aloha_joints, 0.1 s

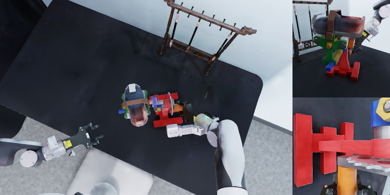R joints 83 41 -113 -61 10 -33 26, 556 -139 91, 26 64 -73, 62 47 63, 31. L joints -6 73 74 -127 -33 -22 30, 291 113 138, 78 -58 -23, -59 -81 2, 37. Camera 321 -96 1029, 21 11 -97, 48 -88 0
[-0.100, 1.282, 1.293, -2.212, -0.575, -0.386, 0.518, 0.53, 1.451, 0.715, -1.972, -1.071, 0.180, -0.572, 0.451, 0.45]

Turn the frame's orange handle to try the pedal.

[-0.100, 1.282, 1.293, -2.212, -0.575, -0.386, 0.518, 0.55, 1.451, 0.714, -1.973, -1.070, 0.181, -0.573, 0.455, 0.00]
